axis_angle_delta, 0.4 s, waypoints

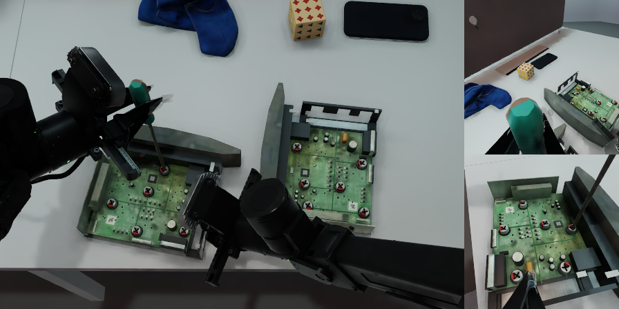R 230 70 64, 33 77 -55, 92 -39 1, 0. L 329 118 256, 59 -75 -29, -79 -62 -1, 19. Camera 11 -2 847, 38 2 -93, 0 -100 -2

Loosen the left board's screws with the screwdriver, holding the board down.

right position: -0.2 -0.6 -1.1; rotation: -0.81 0.57 -0.12 2.7
left position: 0.7 0.7 -0.8; rotation: 0.01 0.07 1.00 21.5; gripper: 0.0
